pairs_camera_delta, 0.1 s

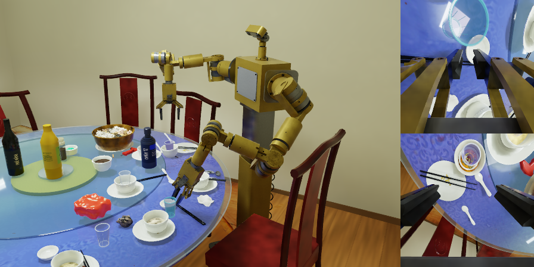R -183 -81 2163, 0 94 34, -100 3 -9, 89. L -105 290 1582, -38 72 58, -69 -64 34, 18. Camera 877, 0 -94 -34

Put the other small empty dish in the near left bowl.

R: rotation rx=+0.0 ry=+0.0 rz=+0.1 grip=+1 | L: position x=+0 y=+0 z=+0 grip=+2
